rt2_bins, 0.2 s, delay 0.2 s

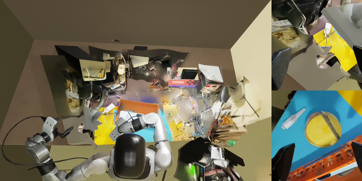R 180 63 57, 0 -2 -100, 69 73 -2, 79. L 160 348 261, 70 -42 -58, -48 -88 5, 82. Camera -12 -14 1113, 40 2 -92, 5 -100 0

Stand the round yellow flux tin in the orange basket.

0 128 129 125 128 128 128 6 128 128 128 128 128 128 0
